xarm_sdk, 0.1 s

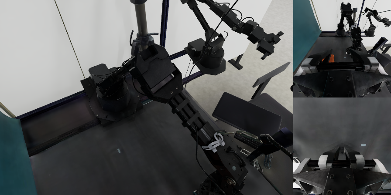R -123 7 12, 1 -1 -100, 100 -1 1, 14. L -5 182 274, -2 -98 -21, -100 1 2, 66. Camera 123 11 689, -30 -52 -80, -86 51 0
right.set_servo_cartesian([-122.9, 6.9, 12.3, 179.6, 0.7, 89.5])
right.set_gripper_position(178)
left.set_servo_cartesian([-5.1, 181.8, 273.6, 174.2, -77.6, -85.1])
left.set_gripper_position(850)

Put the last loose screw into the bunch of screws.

right.set_servo_cartesian([-123.4, 5.0, 37.4, 179.7, 0.4, 89.5])
right.set_gripper_position(172)
left.set_servo_cartesian([-5.1, 181.7, 273.7, 174.2, -77.6, -85.2])
